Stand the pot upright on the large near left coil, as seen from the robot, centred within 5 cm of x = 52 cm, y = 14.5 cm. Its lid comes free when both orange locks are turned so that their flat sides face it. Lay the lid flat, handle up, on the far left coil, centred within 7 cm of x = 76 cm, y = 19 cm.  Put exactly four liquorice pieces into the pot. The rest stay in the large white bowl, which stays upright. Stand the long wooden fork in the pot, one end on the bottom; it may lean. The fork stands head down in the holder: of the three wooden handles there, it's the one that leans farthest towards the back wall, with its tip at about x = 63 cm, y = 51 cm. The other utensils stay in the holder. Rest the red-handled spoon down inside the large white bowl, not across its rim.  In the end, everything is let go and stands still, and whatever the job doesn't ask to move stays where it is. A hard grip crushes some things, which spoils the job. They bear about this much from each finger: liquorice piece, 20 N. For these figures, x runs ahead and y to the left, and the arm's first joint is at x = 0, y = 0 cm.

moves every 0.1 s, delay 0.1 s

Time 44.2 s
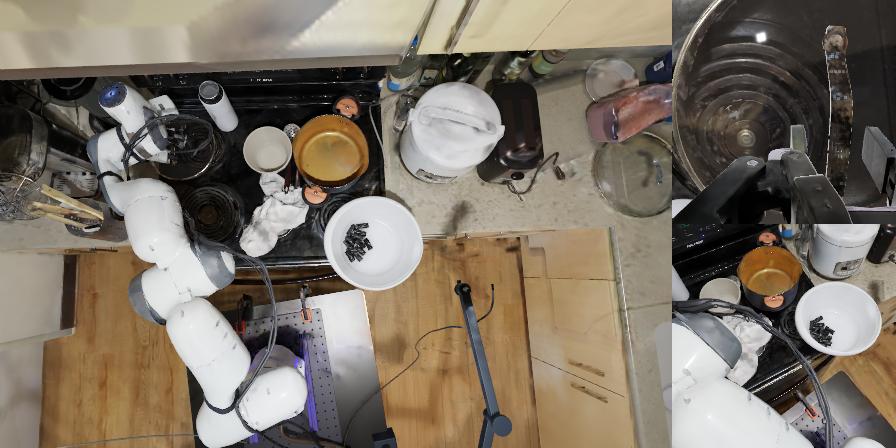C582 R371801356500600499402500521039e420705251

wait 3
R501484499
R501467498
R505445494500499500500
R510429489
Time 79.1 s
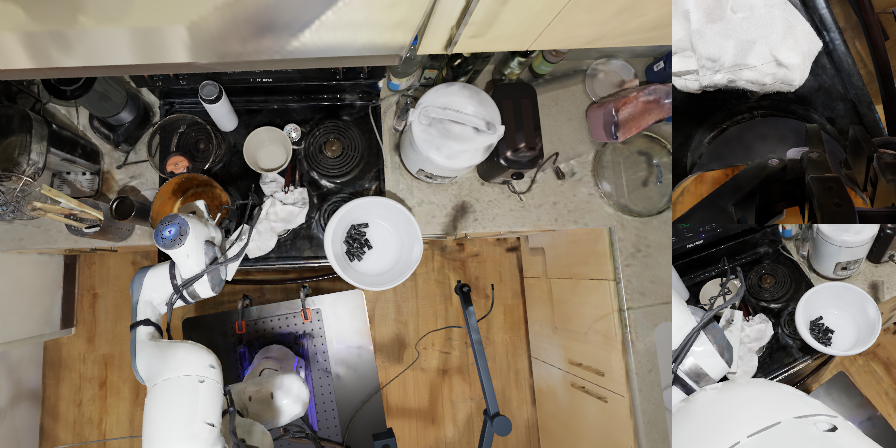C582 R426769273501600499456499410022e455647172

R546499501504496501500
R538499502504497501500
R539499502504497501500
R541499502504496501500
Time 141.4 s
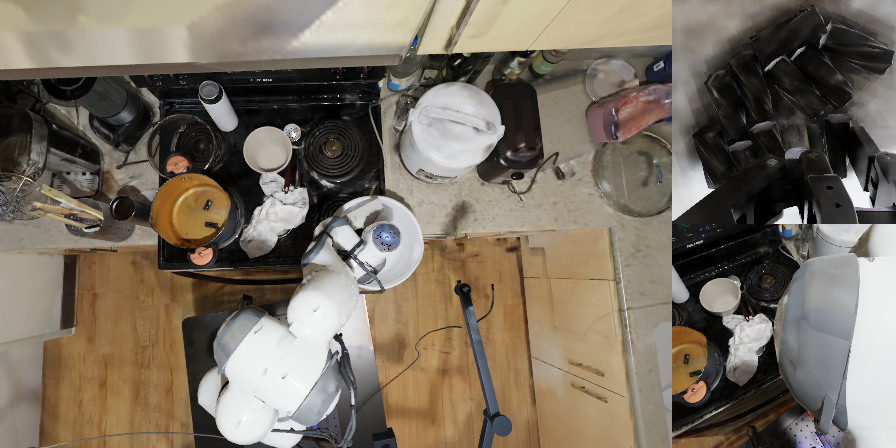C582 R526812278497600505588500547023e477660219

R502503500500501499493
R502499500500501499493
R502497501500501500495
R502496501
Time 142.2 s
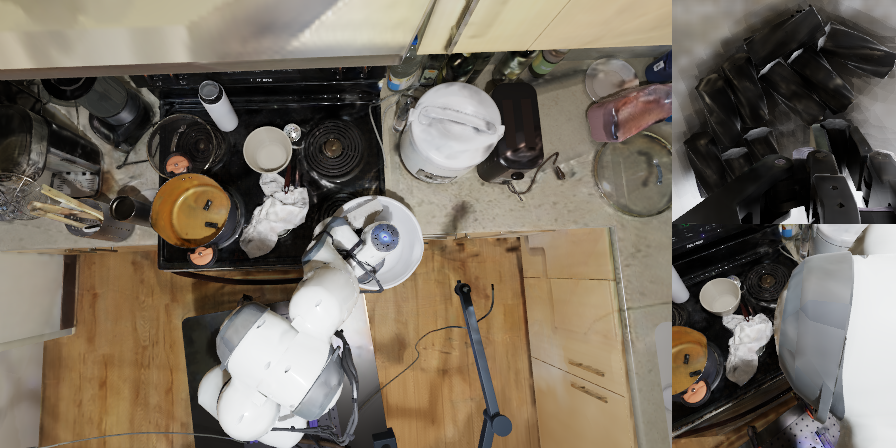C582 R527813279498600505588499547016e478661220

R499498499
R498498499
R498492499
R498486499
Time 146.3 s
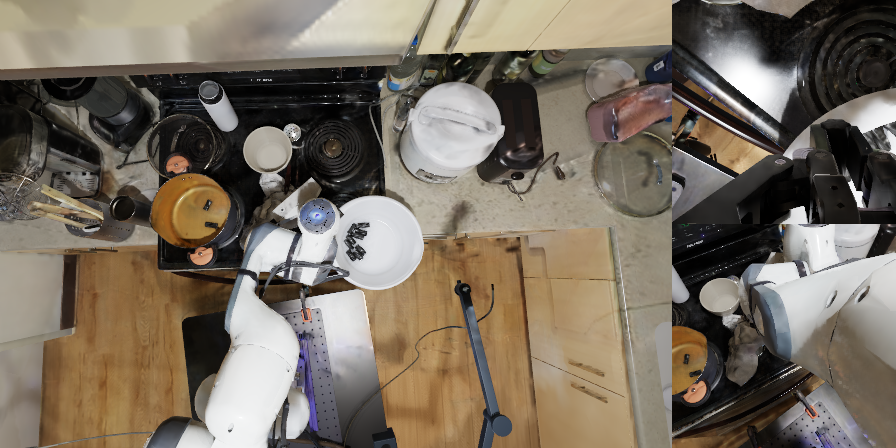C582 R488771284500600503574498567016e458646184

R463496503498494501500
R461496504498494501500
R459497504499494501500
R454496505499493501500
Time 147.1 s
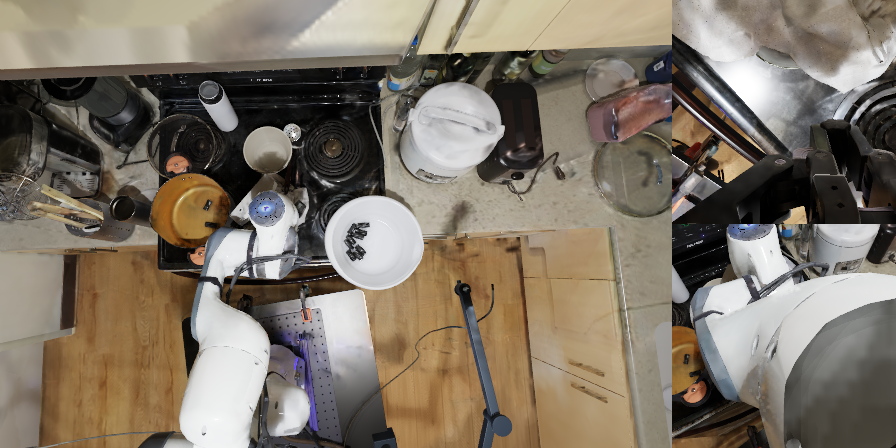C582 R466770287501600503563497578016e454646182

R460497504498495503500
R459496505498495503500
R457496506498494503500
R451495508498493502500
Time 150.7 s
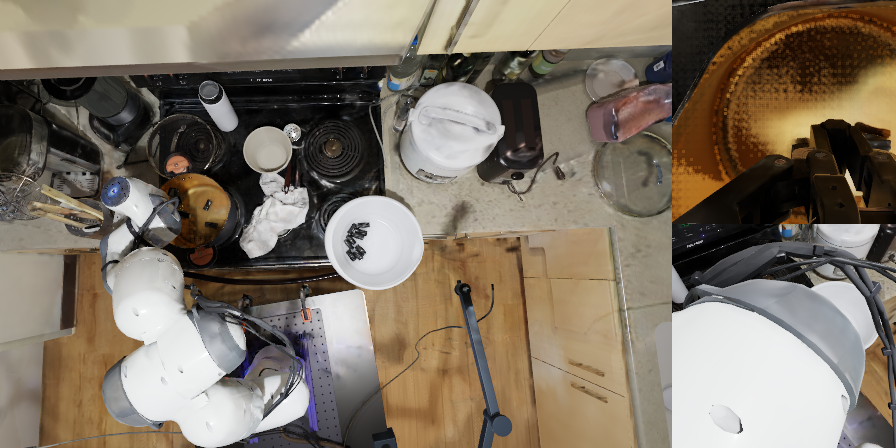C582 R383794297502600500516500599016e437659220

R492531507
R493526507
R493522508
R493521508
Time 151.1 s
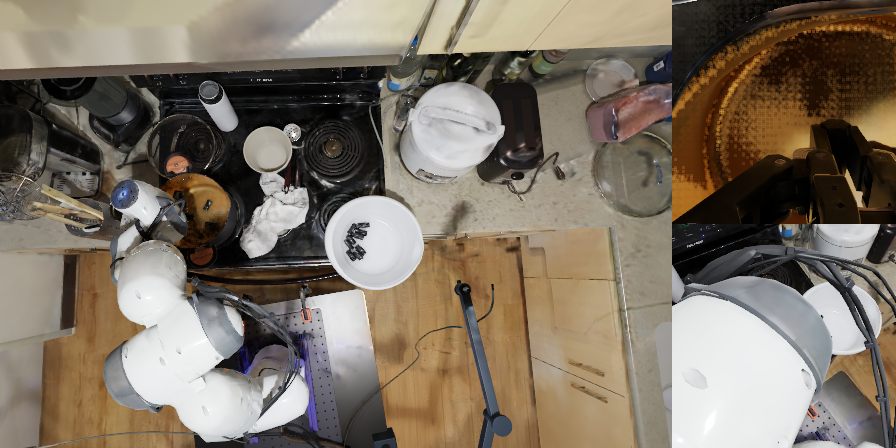C582 R383802297501600500516500599016e436662224

R493520508
R493520508
R493519508
R493518509
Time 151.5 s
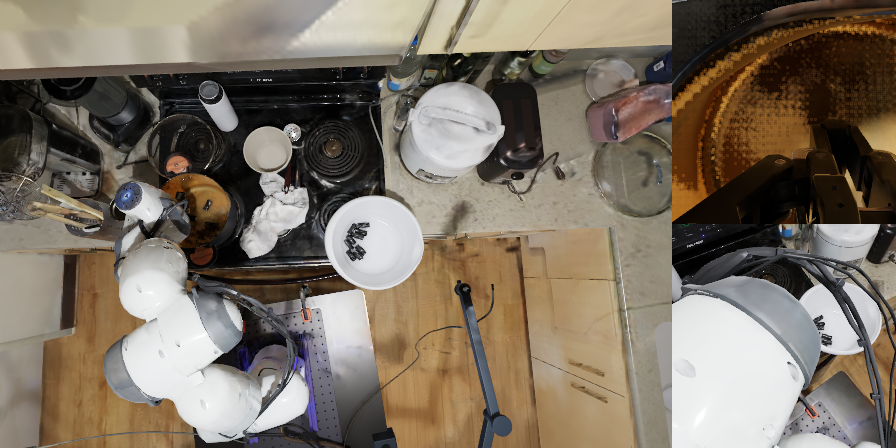C582 R383805297501600500516500599016e435663226

R493518509
R493516508
R493513508
R493510508
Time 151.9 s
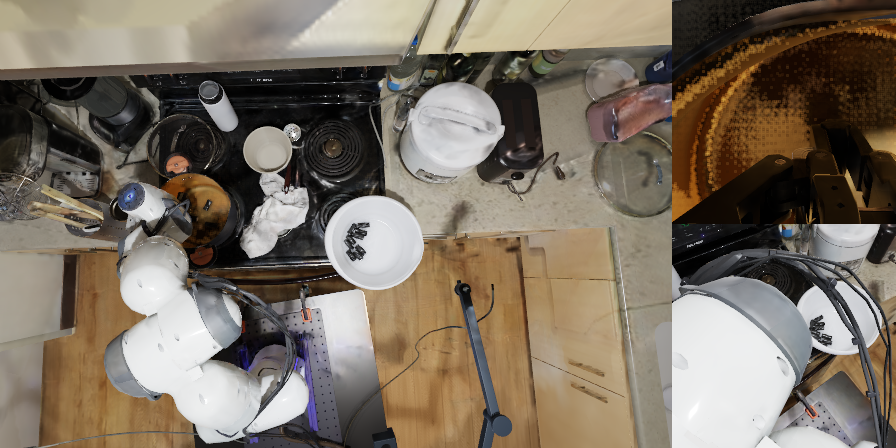C582 R383808297501600500516500599016e434664228

R493508508
R493508508
R493508507
R494508506
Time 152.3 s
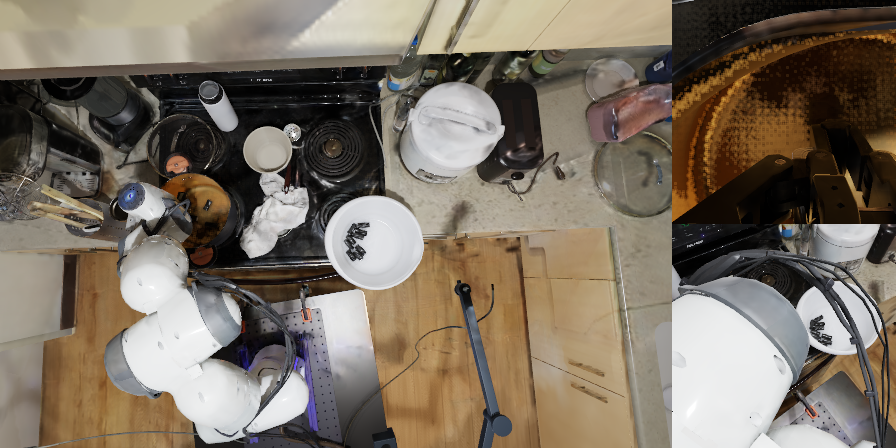C582 R382809298501600500516500599016e434665229

R496506505
R498503503
hold
hold
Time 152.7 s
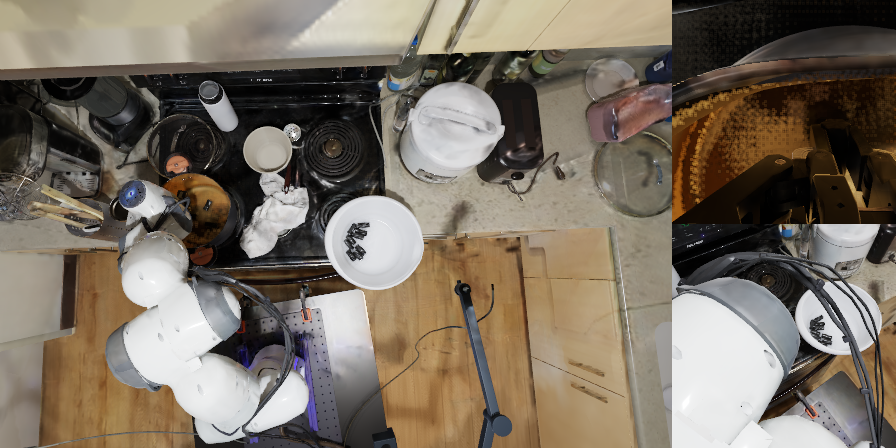C582 R381811299500600500516500599016e433667230

R500498499
R501498498
R501498498
R501498498
R501498498
R501498498
R501498498
R501498498
R501498498
R501498498
R501498498
R501499498
R501499498
R501500498
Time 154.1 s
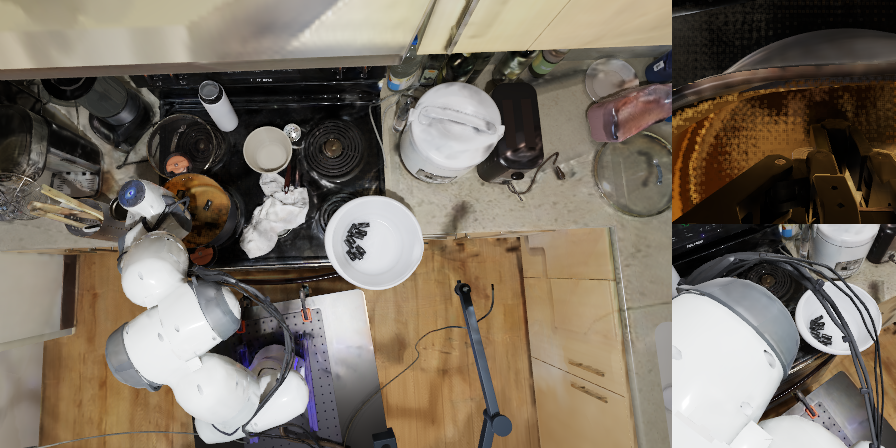C582 R381810300500600500516500599016e433667230

hold
hold
hold
hold
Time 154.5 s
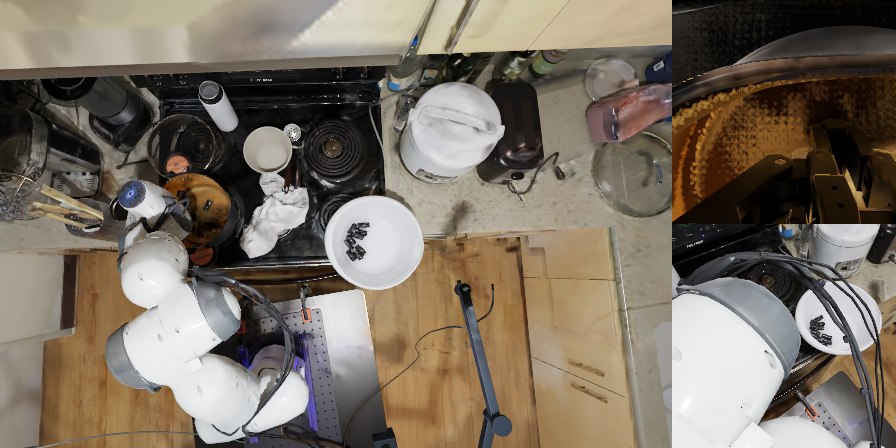C582 R381810299500600500516500599016e433667230

hold
R500500500500500500506
R500500500500500500506
R500500500500500500505
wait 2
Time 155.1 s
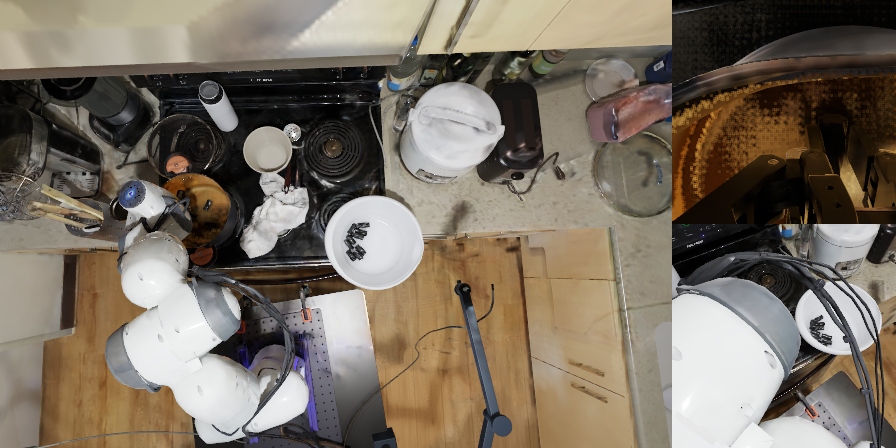C582 R381810299500600500516500599022e433666230

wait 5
R500484500
R500468500
R500446499
R501430497
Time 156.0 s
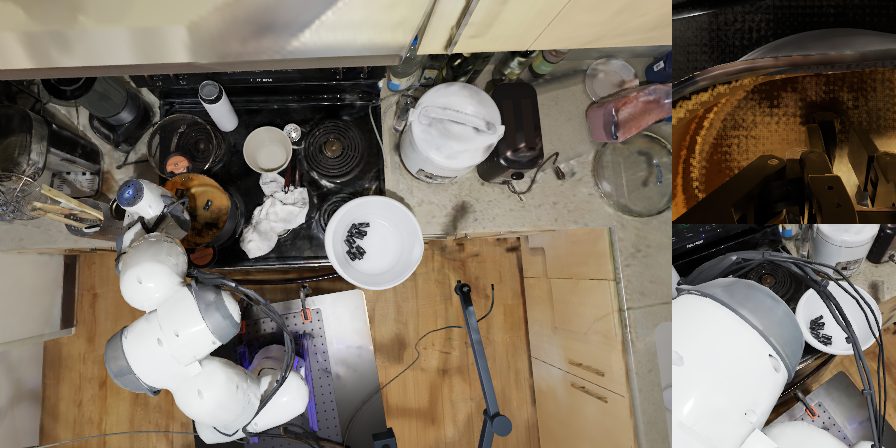C582 R381804300500600501518499598022e434664226

R502421495
R502418493
R512423492499497500500
R521428492499497500500
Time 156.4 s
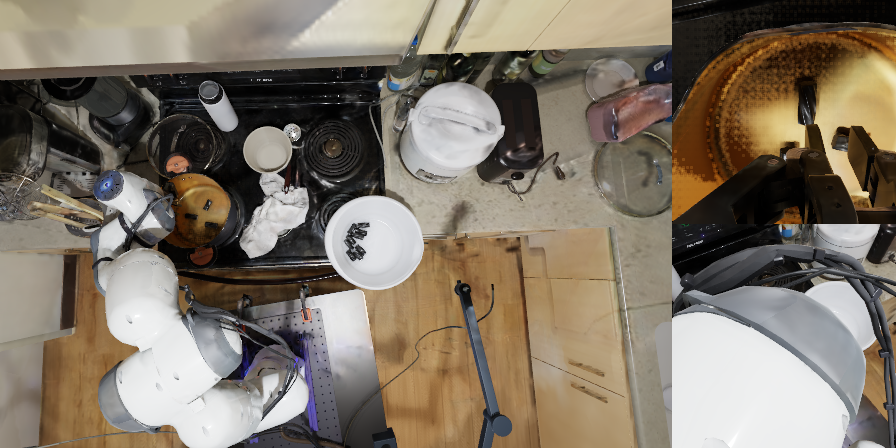C582 R381780300500600502518498598022e438656214

R534451493499496500500
R546471493499496499500
R553488492499496499500
R542498493498497499500
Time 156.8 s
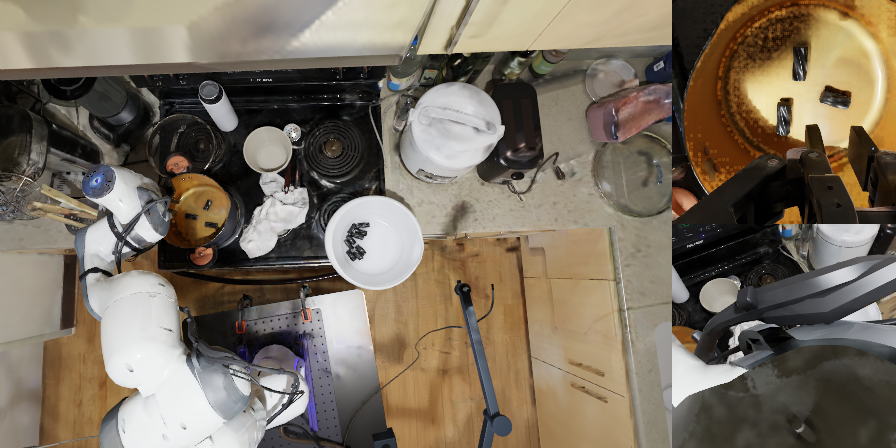C582 R391767299500600503515497599022e443650203

R541501493499497499500
R541502494499496500500
R546502494500496500500
R537501497501496500500
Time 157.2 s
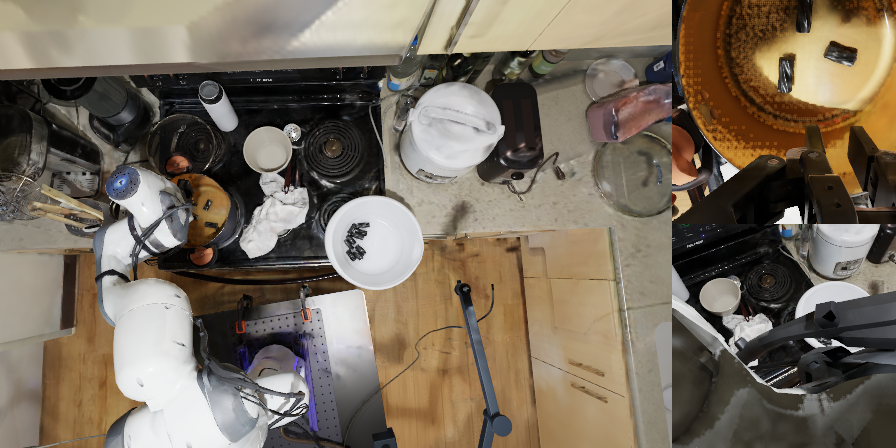C582 R403767297500600501513499599022e446649199

R538500498502496501500
R539500497502496501500
R545501497502496501500
R537501499502497500500
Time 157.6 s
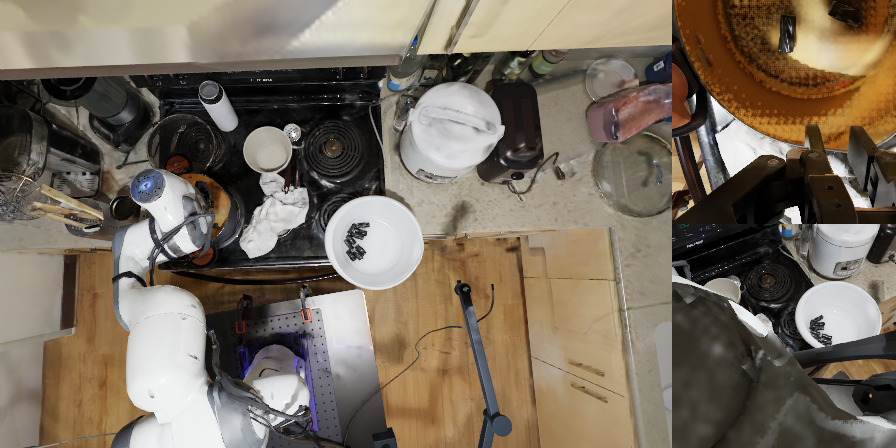C582 R415767296500600502510498599022e448648195

R538501499502496500500
R540501498502496500500
R546501498502496500500
R537500499502496500500
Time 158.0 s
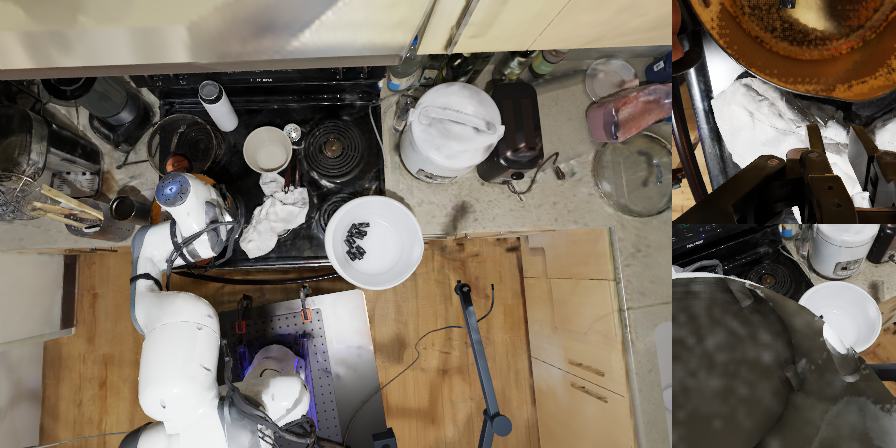C582 R426768295500600502508498600022e451647191

R539500499502496500500
R540500499502496500500
R546501499502496500500
R538501500502496500500
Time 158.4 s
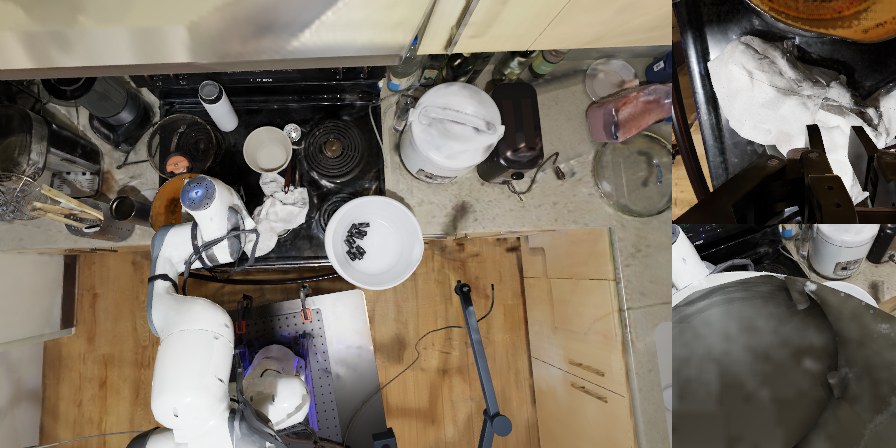C582 R438768294499600503506497600022e453647188

R539500500502496500500
R541500500503496500500
R547500499503496499500
R538500500502496499500
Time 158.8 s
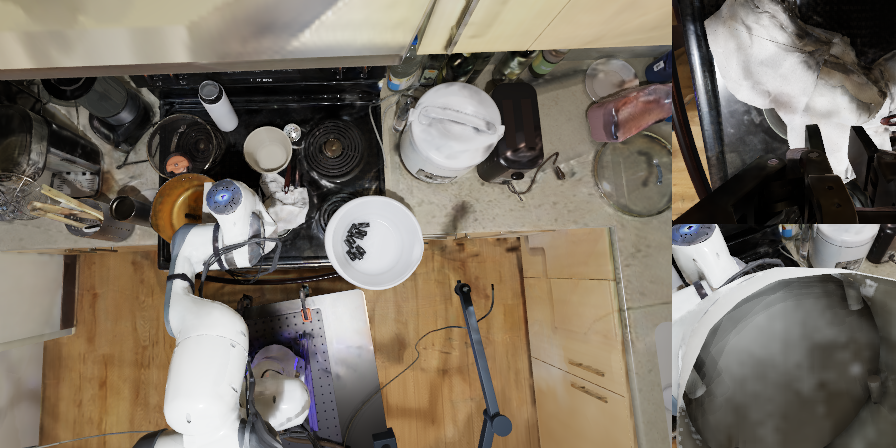C582 R450768293499600504504496600022e455646186

R540500499502496499500
R542500500502495499500
R548501499502495499500
R540501500502496498500
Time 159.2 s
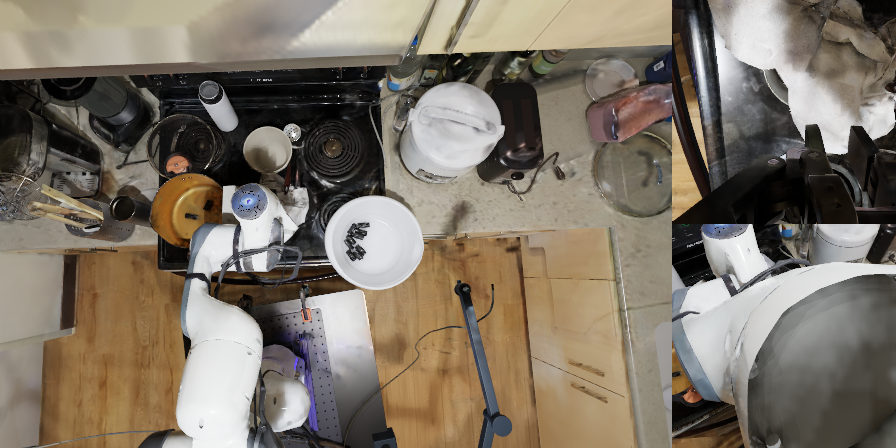C582 R461769292498600505501495600022e456646184

R541501500502496498500
R543501500502496498500
R549500499502495498500
R541500500502496498500
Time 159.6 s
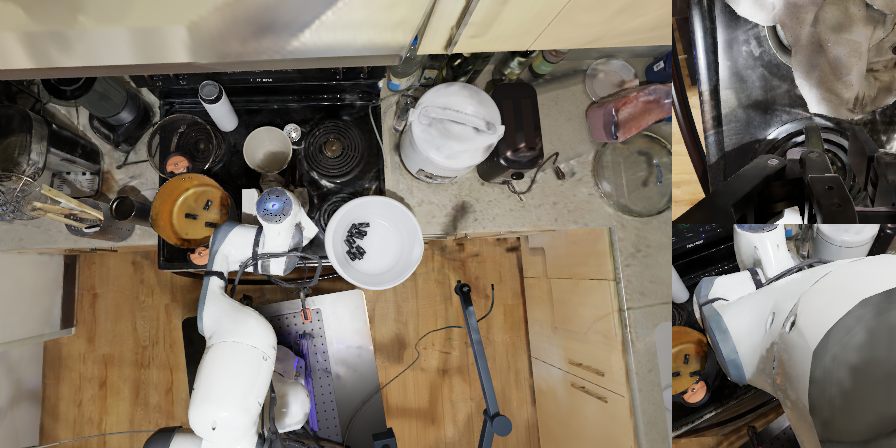C582 R472769291497600507499493600022e457646184

R543501500502496498500
R545501500501496498500
R550501500501495498500
R542501501501496498500
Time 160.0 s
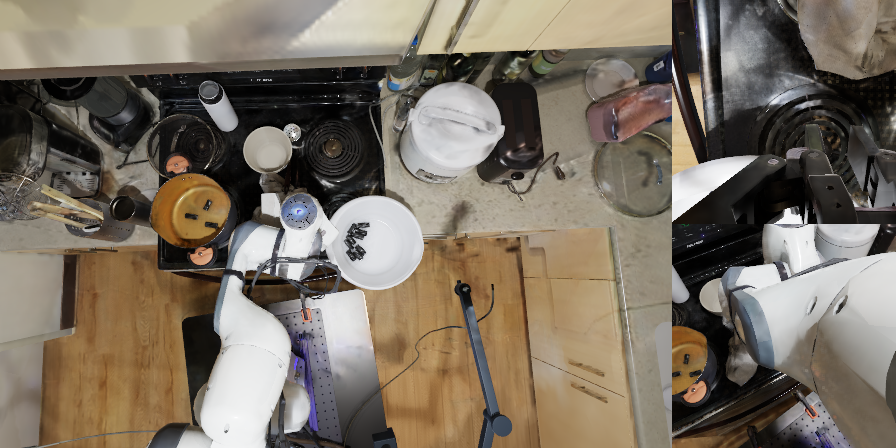C582 R484769289497600508497492600022e459647183

R544501503501496498500
R546502505501496498500
R552502506501496498500
R544503507500497498500
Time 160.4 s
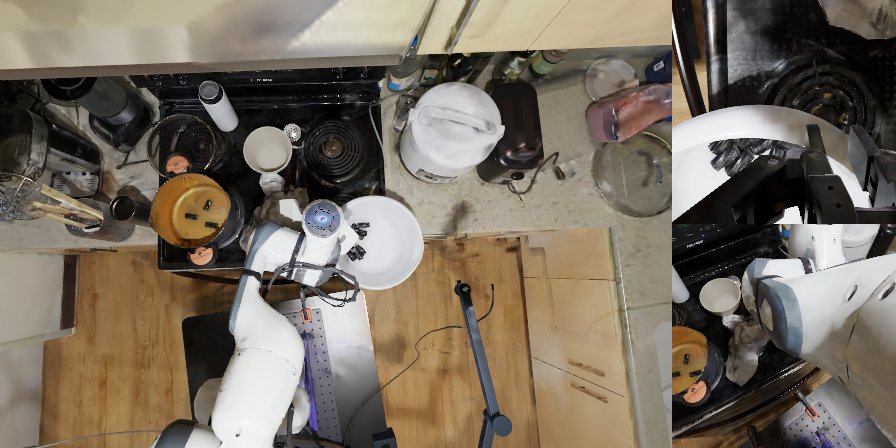C582 R495769287497599510494490599022e460647183

R547504507500496498500
R549504507500496498500
R555504507500496498500
R547504507500496498500
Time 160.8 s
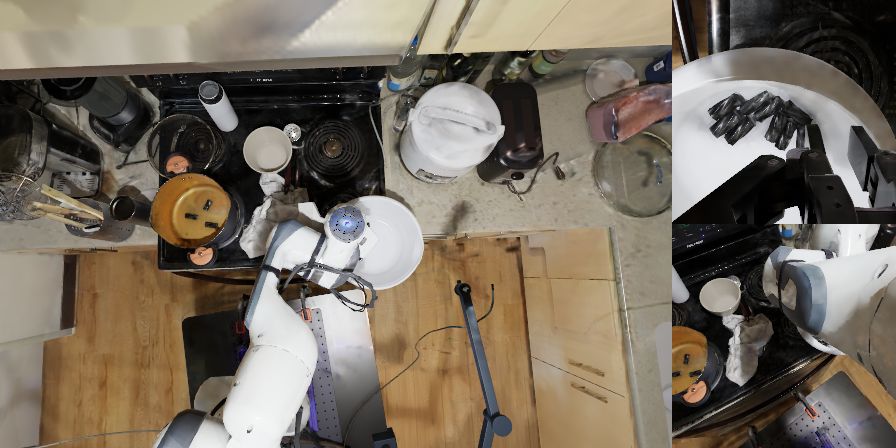C582 R506769286497599511492489599022e462647186

R547509507500496498500
R549513507500496498500
R554517507501496498500
R545515507500497497500
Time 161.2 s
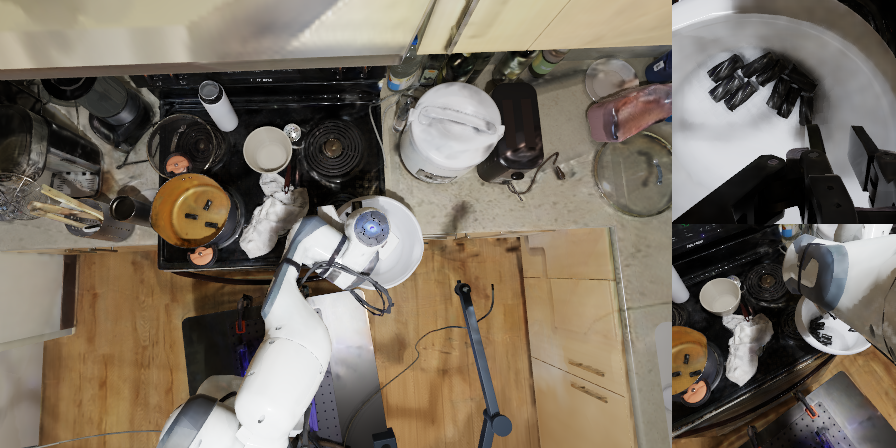C582 R517770286496599513490487599022e464648190

R537526509501497497500
R528536511502497498500
R525546512502497498500
R522539509501497498500
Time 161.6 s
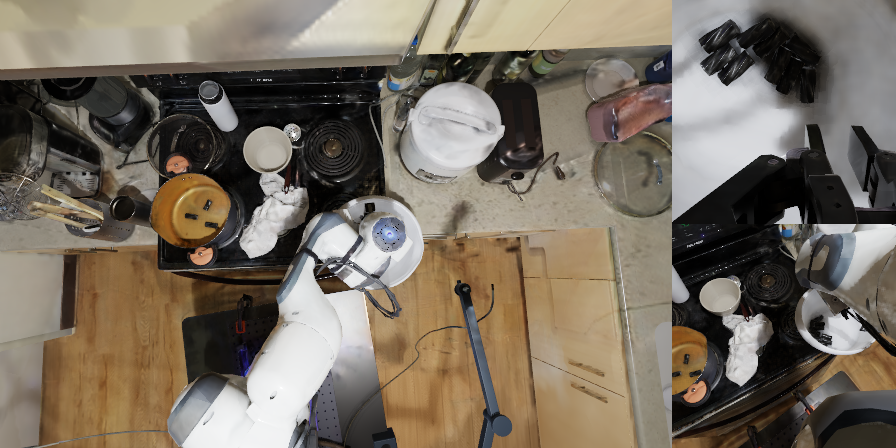C582 R523777287495599516489483598022e466649198

R518542509501498498500
R514542510502498498500
R512542511502498498500
R511541510502498498500
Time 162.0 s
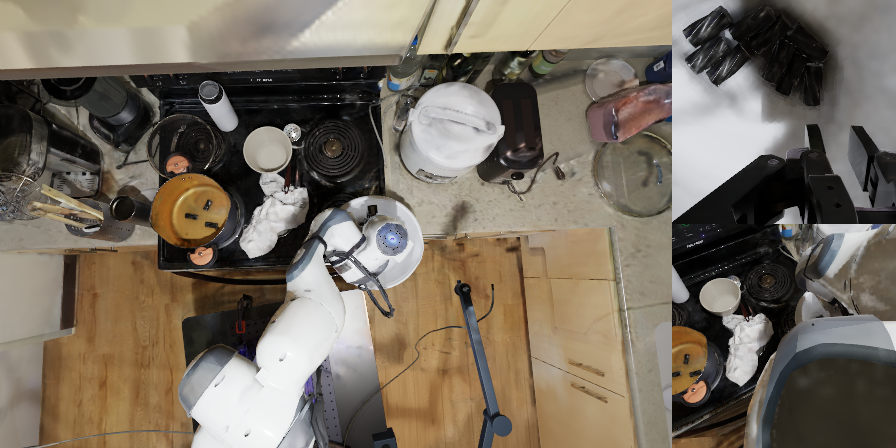C582 R525788288495598519489480597022e468652206

R510531509501498498500
R510526509501498498500
R509522510
R509521510501497499500
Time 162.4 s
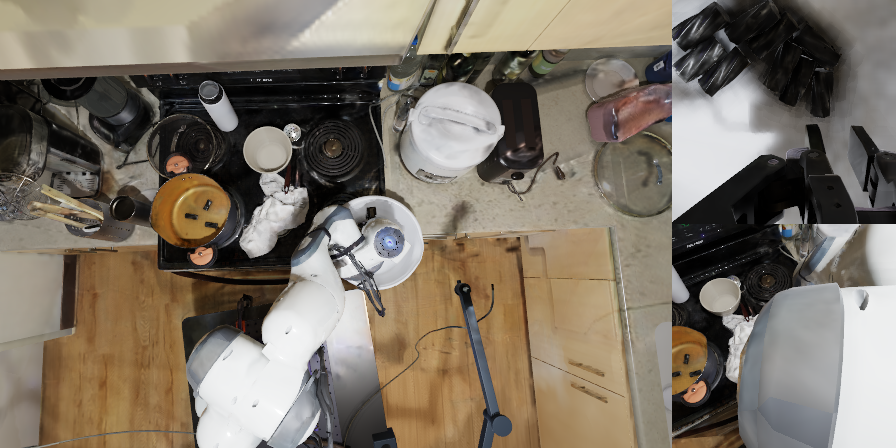C582 R525796288496598521489479597022e469655213

R509520510
R510519509
R510519509501498499500
R509518510
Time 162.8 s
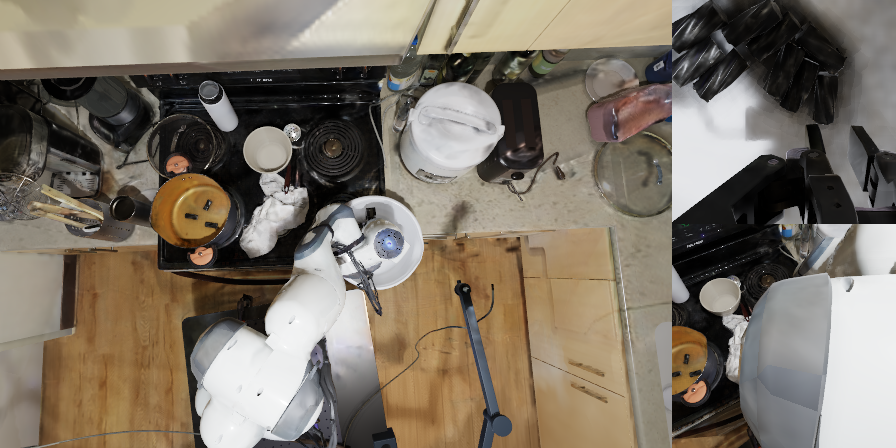C582 R525799288495598521489478597022e470656215

R508518510
R508516509
R508514509
R508511509
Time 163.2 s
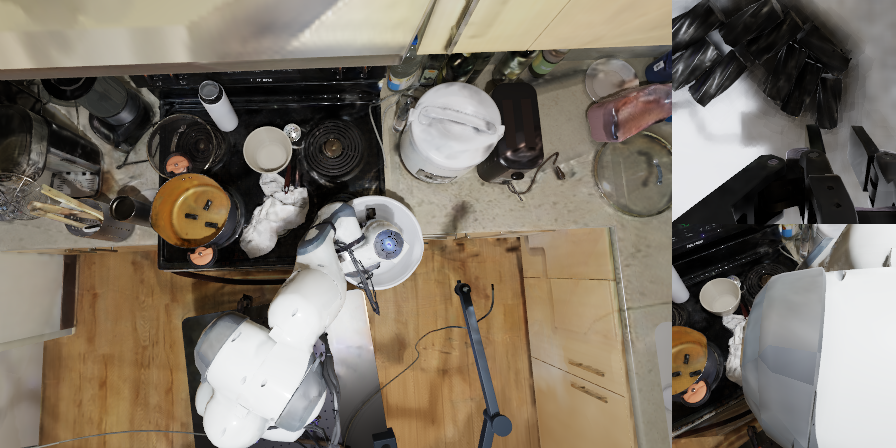C582 R525802289495597522489478597022e471657217

R508509508
R508508508
R508508508
R508508508
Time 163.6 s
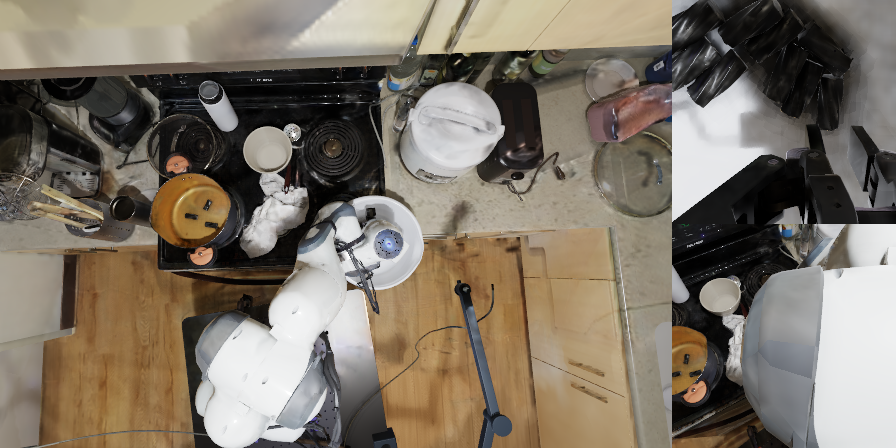C582 R526802289495597522488478597022e471658218

R507507507
R505506505
R503504503
hold
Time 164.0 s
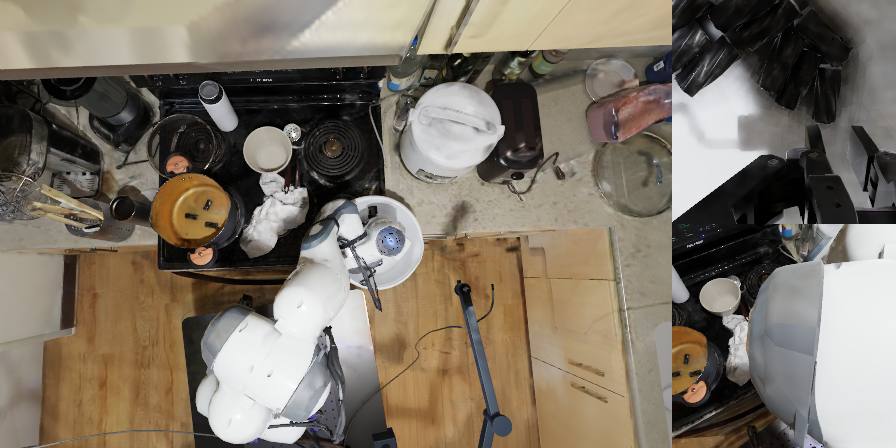C582 R528804291496598522487478597022e473660220

hold
R499498499
R499497499
R499497499
R498497499
R498497499
R498497499
R498497499
R498498499
R498498498
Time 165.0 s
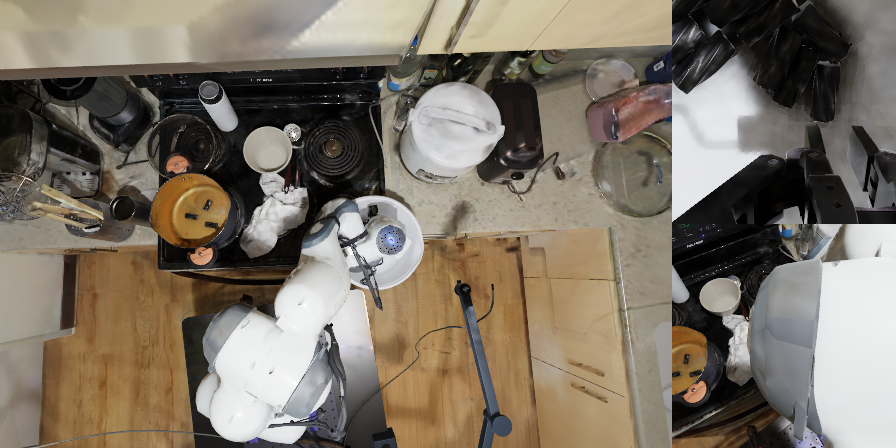C582 R528804291496597522487478597022e473660221

R498499498
R498499497
R498500497
R498500497
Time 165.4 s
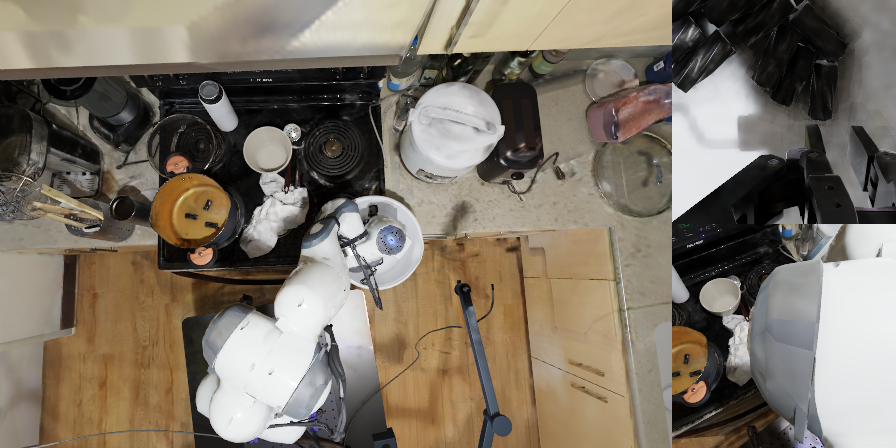C582 R528804291496597522487478597022e473660220

R499500498
hold
hold
hold
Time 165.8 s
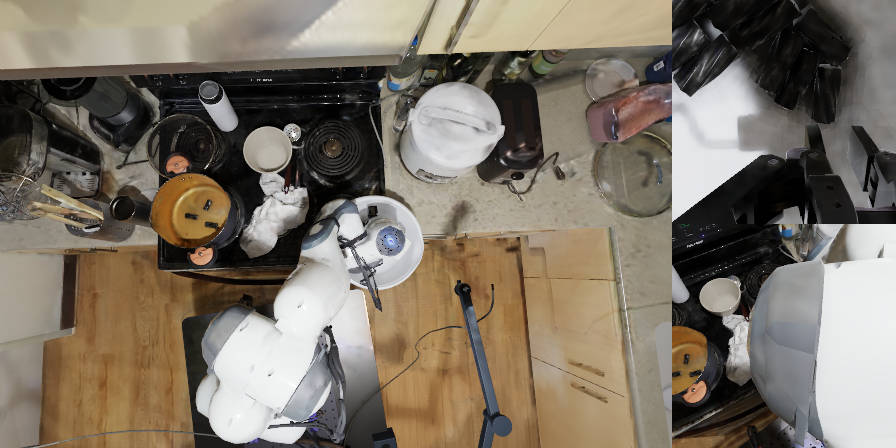C582 R527804291496597522487478597022e473660220

R504506502
R507511503
R510517505
R512522506
R512523508
R511523510
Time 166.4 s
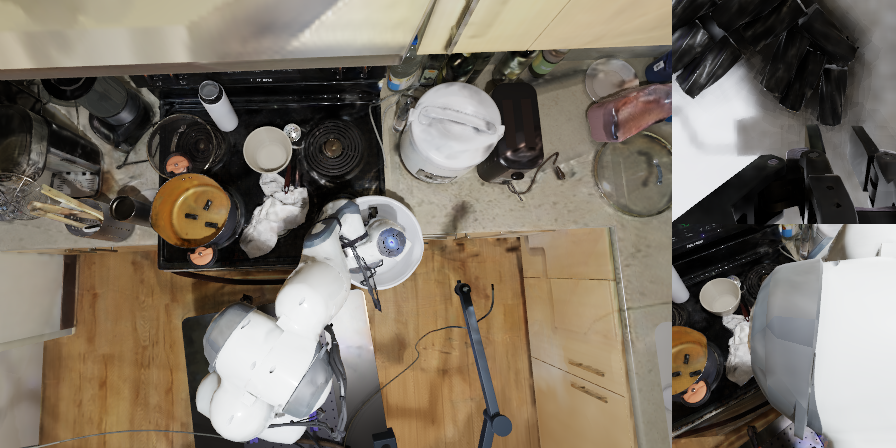C582 R528807290495597522487478597022e473661221

R509519510
R508515510
R508511509
R508509509
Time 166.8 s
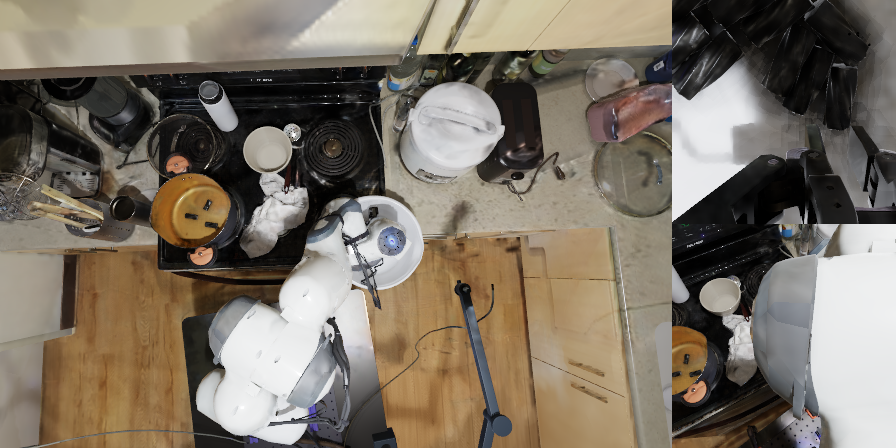C582 R528809291495598521487478597022e475662224

R505509508
R502509507
R499509505
R497508504
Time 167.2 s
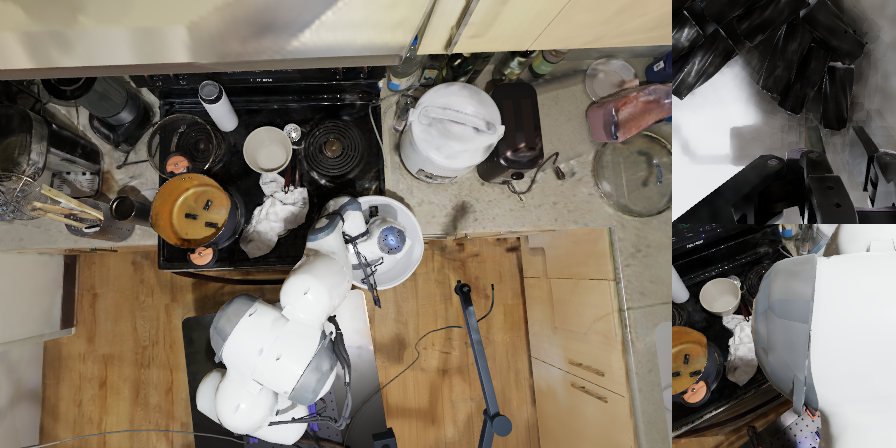C582 R528810292495597522487478597022e475663224

R498507503
R500506502
R501506501
R502505501
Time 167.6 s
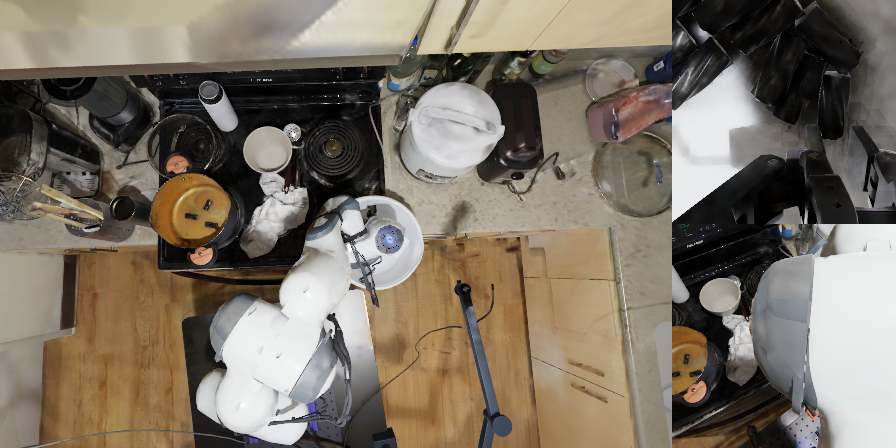C582 R527811292495597522487478597022e475663225

R502505501
R501505501
R501504502501500500493
R502502502501500500493
R502500502501500500495
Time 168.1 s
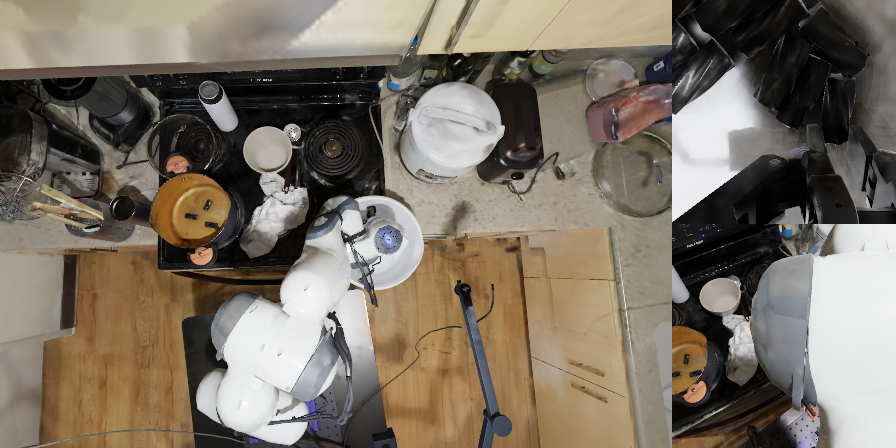C582 R527812292496597522487477597016e475664226

R502499502
hold
hold
hold
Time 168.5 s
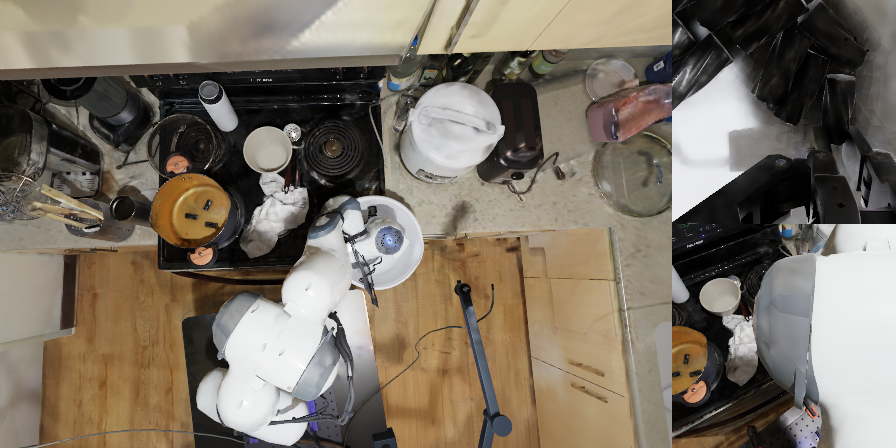C582 R528812293496597523487477596016e476664226

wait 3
R503495499
R506491498
R508475494
R508460490
R505449486
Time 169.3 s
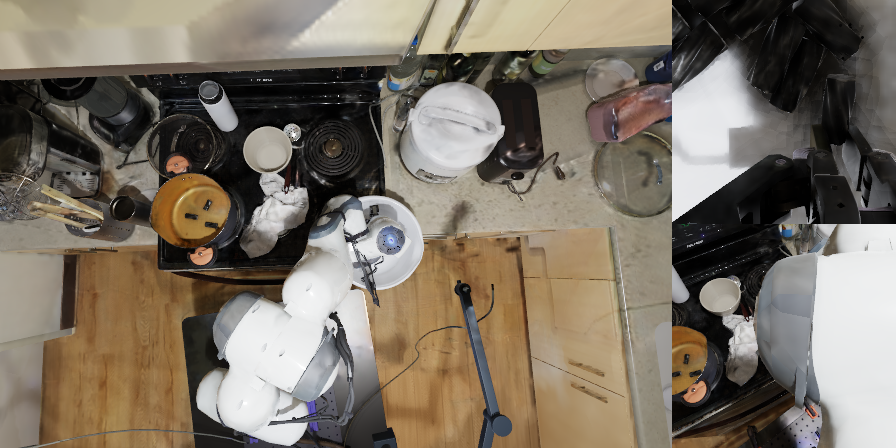C582 R532809293498597524486476596016e475663224

R498444485
R490457485498500503500
R485473485498500503500
R484487486497501503500
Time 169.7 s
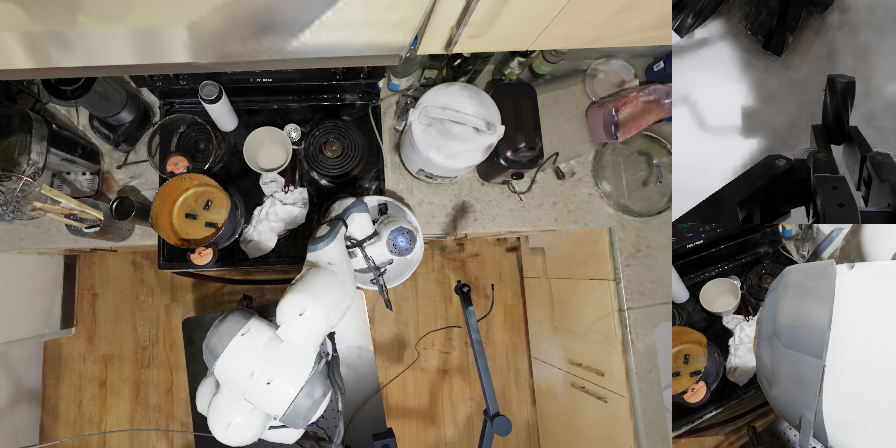C582 R535796292498597525486475596016e473658218

R485495486497501503500
R488498488497501503500
R489497489497500502500
R491495491
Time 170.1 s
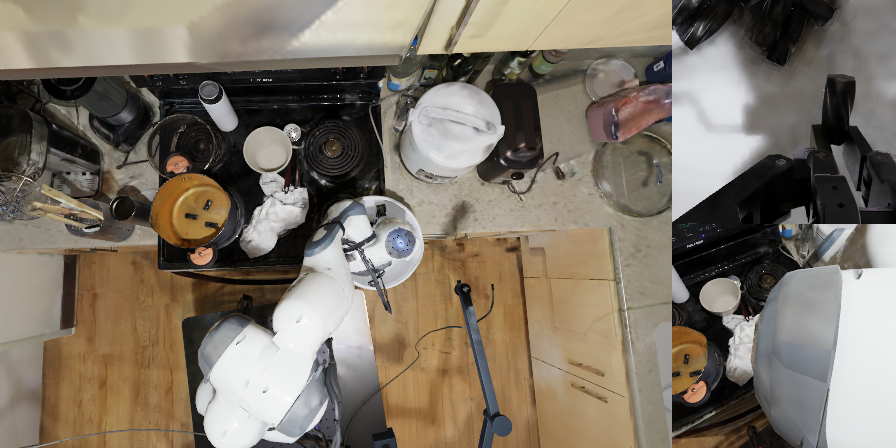C582 R533796290497597523486477596016e472657215

R493495495
R496495497
R499498499
hold
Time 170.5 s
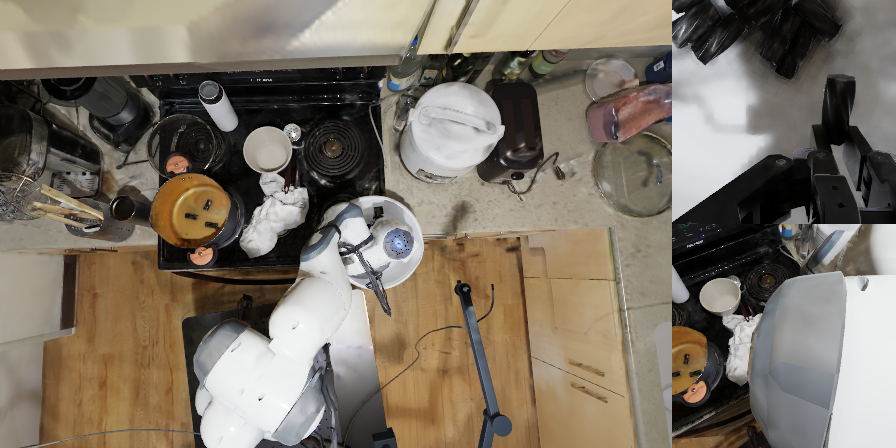C582 R531795289496597523487477596016e471656214

hold
R501502501
R501502501
R501502501
R501502501
R501502501
R501502501
R501502501
R501502501
R502502501
R502501501
R502501501
R502500502
